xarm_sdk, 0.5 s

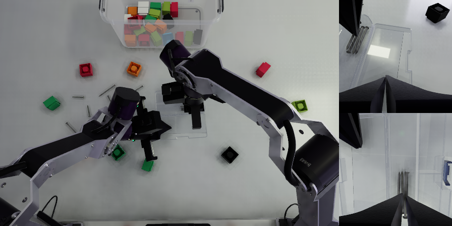R 322 -48 27, 0 1 -100, 100 4 0, 2. L 262 22 14, 14 -68 -72, -98 -18 -2, 0. Camera 119 6 751, 24 1 -97, -3 -100 -2
right.set_servo_cartesian([321.9, -47.7, 27.4, -179.8, -0.7, 92.4])
right.set_gripper_position(21)
left.set_servo_cartesian([261.7, 22.5, 13.8, -178.7, -43.7, -80.4])
left.set_gripper_position(0)

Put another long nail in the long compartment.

right.set_servo_cartesian([321.9, -48.8, 25.3, -179.9, -0.4, 92.5])
right.set_gripper_position(0)
left.set_servo_cartesian([258.4, 27.1, 8.0, -179.7, -42.3, -79.2])
